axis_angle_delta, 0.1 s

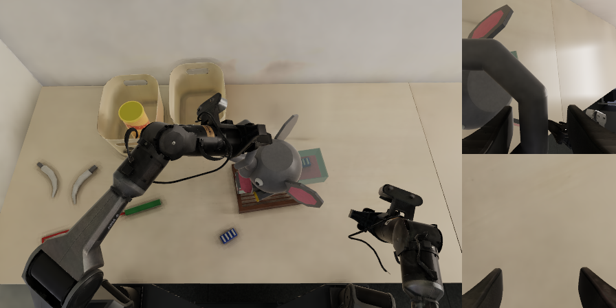R 177 -344 161, 30 -14 -94, -40 -92 0, 57. L 312 -43 352, 28 -76 -59, -10 -64 77, 41. Camera 21 8 915, 42 1 -91, 0 -100 -1

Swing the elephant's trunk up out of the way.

right position: 0.0 0.0 0.0; rotation: -0.85 -0.45 0.27 0.1; gripper: 5.6
left position: 0.3 0.8 0.3; rotation: -0.11 -0.19 0.98 1.2; gripper: 4.2
